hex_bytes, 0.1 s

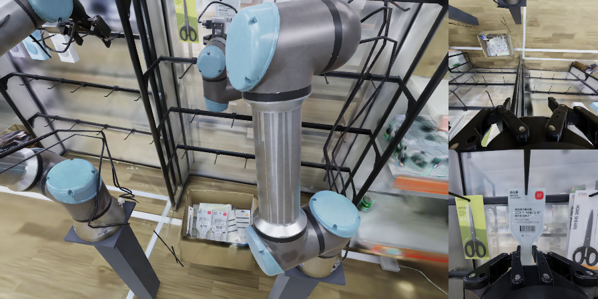R 5 342 947, 14 12 98, 99 1 -14, 30. L -403 308 786, 6 88 47, -99 -1 14, 87. Camera 1453, 0 70 71, 100 0 0

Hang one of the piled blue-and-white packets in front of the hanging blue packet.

80480080080080080072C800800800800800800015
